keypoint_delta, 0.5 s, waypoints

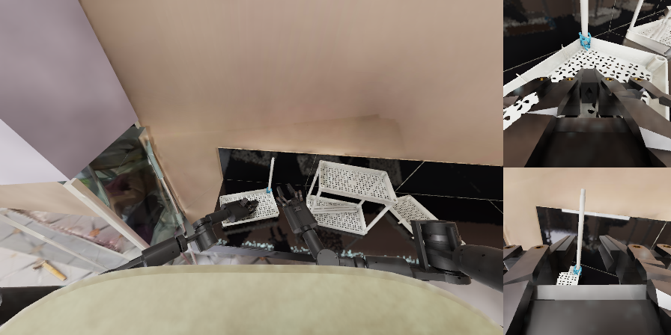R 151 614 483, -26 5 96, 96 -11 26, 35. L 23 767 506, 62 51 60, 69 0 -72, 0. Base. Camera 820, 0 70 71, 100 0 0

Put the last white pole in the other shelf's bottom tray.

R471493551495484499505494501 L504494501499502500499502500 B500500500
